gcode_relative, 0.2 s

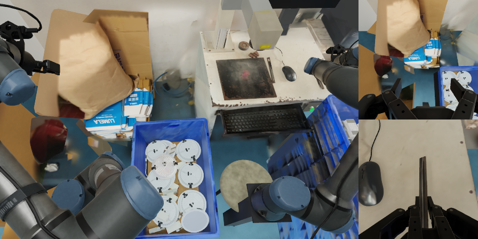R 670 -798 57, 42 0 -91, 0 -100 0, 17. L 376 456 428, 47 2 -88, 2 -100 -1, 87. Camera -143 6 1007, 49 -1 -87, -2 -100 0

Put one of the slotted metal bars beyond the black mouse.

T1 G91 G1 X-1.4 Y-53.4 Z-10.9 A0.0 B0.0 C0.0 S0.0
